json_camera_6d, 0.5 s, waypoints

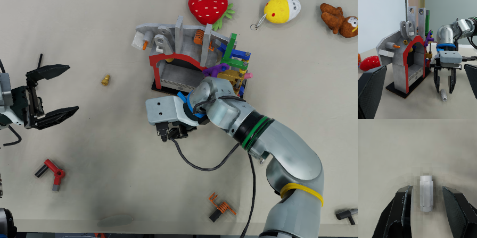R -22 23 670, -50 40 77, -20 -92 35, 33. L -198 -54 538, 94 -34 0, 32 88 -35, 81. Camera 663, 0 -36 -93
{"right": {"position": [-0.022, 0.023, 0.670], "rotation": [-0.846, -0.022, -0.533, -0.197, -0.915, 0.352], "gripper": 0.033}, "left": {"position": [-0.198, -0.054, 0.538], "rotation": [-0.115, -0.329, -0.937, 0.320, 0.881, -0.348], "gripper": 0.081}}

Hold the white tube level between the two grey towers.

{"right": {"position": [-0.028, 0.031, 0.684], "rotation": [-0.850, -0.024, -0.526, -0.195, -0.913, 0.358], "gripper": 0.000}, "left": {"position": [-0.198, -0.055, 0.538], "rotation": [-0.115, -0.328, -0.938, 0.320, 0.881, -0.348], "gripper": 0.082}}
